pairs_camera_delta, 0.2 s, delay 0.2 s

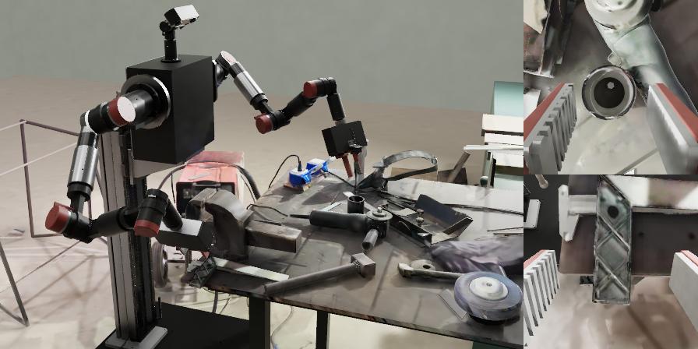R -178 206 1603, 20 53 82, 94 12 -31, 56. L 303 -10 1966, 27 96 -1, -79 22 -57, 35. Camera 847, 0 -94 -34

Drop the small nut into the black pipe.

done
